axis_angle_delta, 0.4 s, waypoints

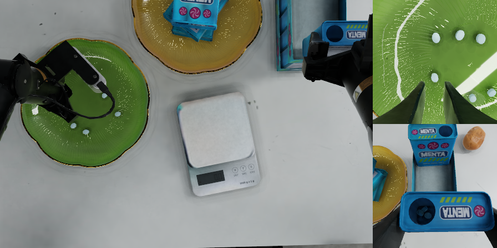R 400 -245 231, 62 -4 -79, -3 -100 3, 80. L 362 222 48, 1 -3 -100, -76 -65 1, 19. Camera 288 -29 805, 0 2 -100, -4 -100 -2

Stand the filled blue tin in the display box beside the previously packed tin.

right position: 2.0 0.1 0.5; rotation: 0.15 -0.95 0.26 1.6; gripper: 7.3
left position: 0.0 0.0 0.0; rotation: -0.31 0.72 0.63 0.1; gripper: 2.0
